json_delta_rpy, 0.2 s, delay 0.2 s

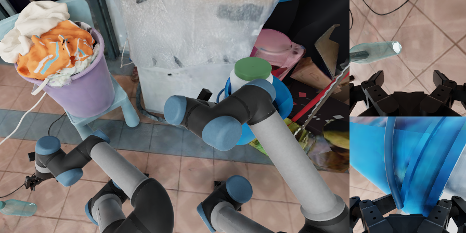R 170 -169 522, 32 -77 -56, 49 -37 79, 24. L -64 608 192, -34 37 -86, 58 -64 -51, 85. Camera -183 33 1089, 51 3 -86, 10 -99 2

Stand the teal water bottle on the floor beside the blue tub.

{"right": {"position": {"x": -2.9, "y": 6.1, "z": -40.4}, "rotation": {"roll": 0.0, "pitch": 0.1, "yaw": -0.6}, "grip": 0.00}, "left": {"position": {"x": -13.7, "y": 11.8, "z": -6.1}, "rotation": {"roll": 4.3, "pitch": -4.9, "yaw": 5.0}}}
